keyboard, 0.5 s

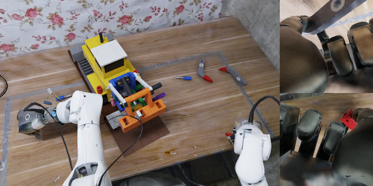R 364 862 376, -17 98 11, -60 -2 -80, 13, tips 54 -142 239, 54 -166 239, 48 -134 149, 70 -130 139, 78 -143 115. L -427 834 446, -38 87 32, -85 -18 -50, 11, tips -21 146 234, -23 165 234, -7 147 143, 14 148 139, 24 161 123. Camera 893, 0 83 56, 100 0 0

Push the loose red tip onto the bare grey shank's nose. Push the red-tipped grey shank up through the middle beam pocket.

R> r12 s1 x13 L> a1 r14 w1 x11
